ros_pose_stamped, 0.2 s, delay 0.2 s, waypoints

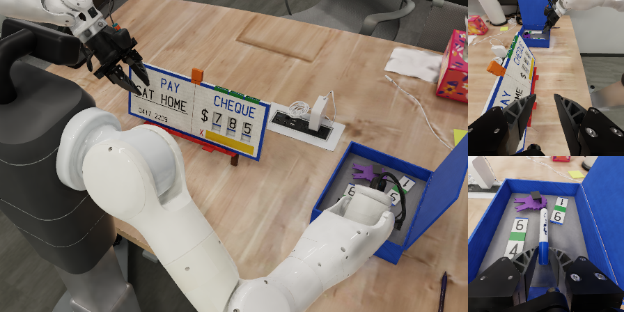R 387 -530 64, 63 1 -77, 0 -100 0, 17. L 349 75 256, 2 -65 -76, -100 -3 0, 33. Camera -346 -552 1009, 59 31 -74, 47 -88 0
right_pose: {position: {x: 0.3868, y: -0.5303, z: 0.0643}, orientation: {x: -0.942, y: -0.001, z: -0.336, w: 0.002}}
right_gripper: {position: 0.0168}
left_pose: {position: {x: 0.3492, y: 0.0748, z: 0.2564}, orientation: {x: 0.674, y: -0.652, z: 0.248, w: 0.243}}
left_gripper: {position: 0.0330}

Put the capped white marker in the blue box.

right_pose: {position: {x: 0.3878, y: -0.5307, z: 0.0505}, orientation: {x: -0.942, y: -0.002, z: -0.336, w: 0.001}}
right_gripper: {position: 0.0000}
left_pose: {position: {x: 0.3495, y: 0.0753, z: 0.2569}, orientation: {x: 0.678, y: -0.650, z: 0.245, w: 0.241}}
left_gripper: {position: 0.0343}
